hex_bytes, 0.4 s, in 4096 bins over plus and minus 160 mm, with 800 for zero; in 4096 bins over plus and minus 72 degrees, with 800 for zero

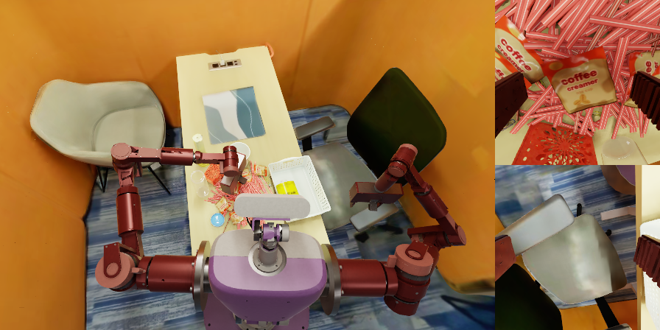R 470 1059 389, 2 100 -2, -100 3 5, 92. L -54 1159 521, 4 100 0, -39 1 -92, 80. Camera 1225, 0 88 47, 100 0 0

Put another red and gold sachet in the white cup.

80080080080080080000078D8299517E77E062A1F1
